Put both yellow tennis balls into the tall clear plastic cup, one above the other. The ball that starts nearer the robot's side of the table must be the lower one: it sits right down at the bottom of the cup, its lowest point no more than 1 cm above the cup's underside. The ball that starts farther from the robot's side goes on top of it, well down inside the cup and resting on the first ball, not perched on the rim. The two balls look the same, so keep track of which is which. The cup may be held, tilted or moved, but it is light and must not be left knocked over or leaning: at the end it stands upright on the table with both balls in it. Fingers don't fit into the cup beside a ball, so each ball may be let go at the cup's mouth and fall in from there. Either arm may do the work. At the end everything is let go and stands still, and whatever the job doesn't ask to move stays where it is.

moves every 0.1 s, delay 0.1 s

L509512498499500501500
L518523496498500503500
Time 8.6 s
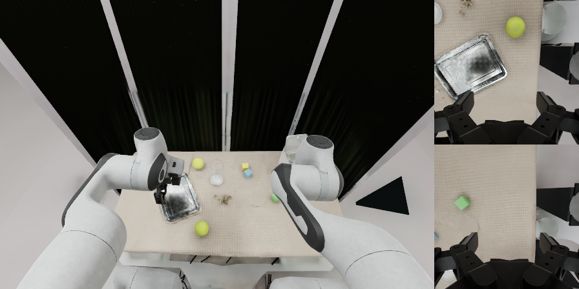C548 R569695349499600497495497400085e564610232 L447694356499600499494499400085e439609239

L518523497498499503500
L524532496497499503500
L528537496496499503500
L532542495496498503500
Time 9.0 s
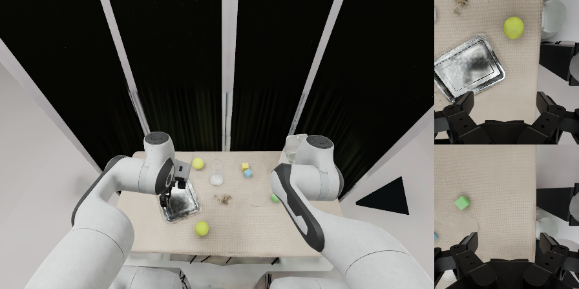C548 R569695349499600497495497400085e564610232 L451699355495600498493498400085e440608241

L535545495495498503500
L536547494495498504500
L535546494495498504500
L535546494495498503500
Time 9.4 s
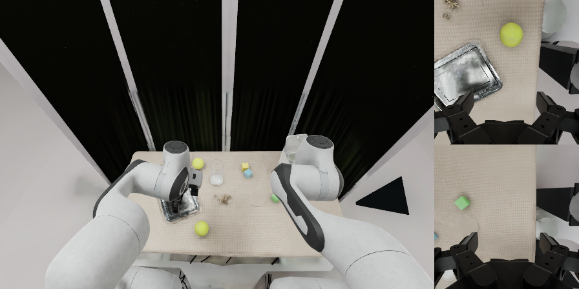C548 R569695349499600497495497400085e564610232 L459710353490599495494495400085e442606247

L535546494495498503500
L534545494495498503500
L534546493495498503500
L533543493495498503500
